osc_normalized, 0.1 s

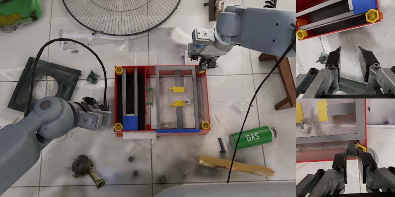R 540 -132 142, 0 14 -99, 100 -2 0, 17. L 369 211 198, 30 -24 -92, -92 20 -34, 24. Camera 105 62 1183, 30 -1 -96, -2 -100 0

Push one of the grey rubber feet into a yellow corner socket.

[0.010, -0.003, -0.011, 0.002, 0.008, 0.003, 1.00, 0.000, 0.000, 0.000, 0.000, 0.000, 0.000, 0.53]
